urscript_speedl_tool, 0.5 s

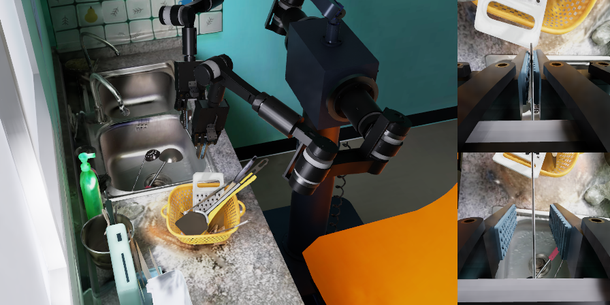R -123 1212 1534, 1 89 -45, -92 -17 -35, 34. L -89 1248 1430, -21 98 3, -92 -19 -35, 4. Camera 1439, 0 66 75, 100 0 0

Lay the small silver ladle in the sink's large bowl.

speedl(in_tool([-0.004, 0.006, 0.083, -0.01, 0.00, -0.01]), a=5) # right
rq_move(172) # right
speedl(in_tool([0.000, 0.000, 0.000, 0.00, 0.00, 0.00]), a=5) # left
rq_move(255) # left
